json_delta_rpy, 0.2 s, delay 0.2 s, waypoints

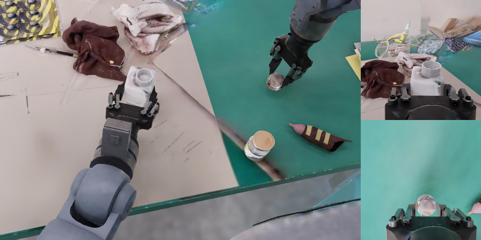R 490 -238 55, 0 0 -100, -94 -34 0, 39. L 504 86 83, 86 -37 -35, -40 -92 0, 58. Camera 38 199 852, 43 -21 -88, -23 -97 12

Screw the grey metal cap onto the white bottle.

{"right": {"position": {"x": 0.2, "y": -0.7, "z": 0.6}, "rotation": {"roll": 0.5, "pitch": 0.1, "yaw": -0.1}, "grip": 0.00}, "left": {"position": {"x": -0.2, "y": -11.6, "z": 2.5}, "rotation": {"roll": 0.0, "pitch": -0.4, "yaw": 0.1}, "grip": 0.16}}
